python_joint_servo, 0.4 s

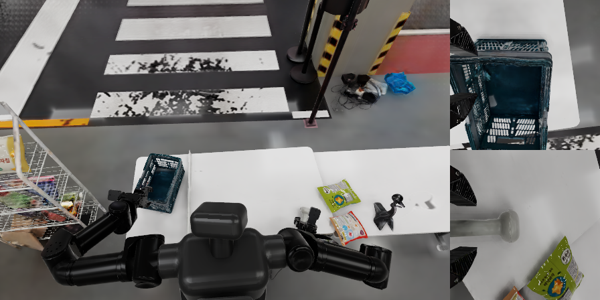R joints 43 -70 16 -114 -86 -15 -41, 262 -458 106, 54 -28 -79, -47 -89 -1, 54. L joints 0 83 -26 -124 164 -23 38, 423 361 235, 46 -10 -88, 85 -23 47, 50. Camera -190 -1 1524, 56 -4 -83, -8 -100 -1
right.servo_j([0.757, -1.230, 0.275, -1.990, -1.507, -0.270, -0.716])
right.gripper.move(0.054)
left.servo_j([0.008, 1.457, -0.448, -2.156, 2.869, -0.409, 0.667])
left.gripper.move(0.050)

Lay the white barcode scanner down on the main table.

right.servo_j([0.576, -1.094, 0.368, -1.825, -1.444, -0.175, -0.652])
left.gripper.move(0.051)
